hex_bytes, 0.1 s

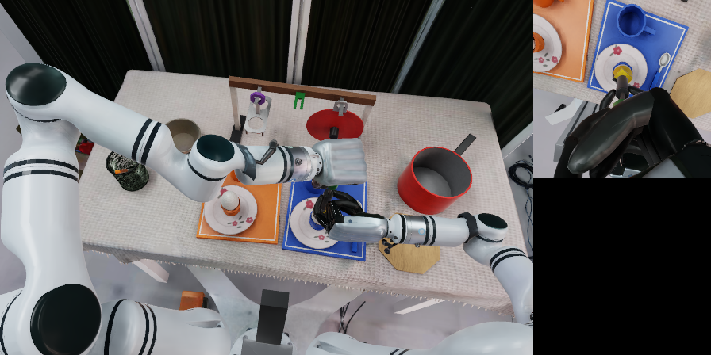R 134 661 311, -34 50 80, -92 0 -39, 21, tips -21 101 112, -40 119 134, -37 79 86, -44 88 62, -63 86 55. L 133 603 308, 0 100 0, 99 0 14, 22, tips 4 95 111, 25 115 140, 24 83 82, 40 84 70, 57 81 61. Camera 834, 0 88 47, 100 0 0

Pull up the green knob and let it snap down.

80A8027FB800800800FFF8008008008008008008008008008008008008008008007FC8047DA800800800FFF800800800800800800800800800800800800800800800
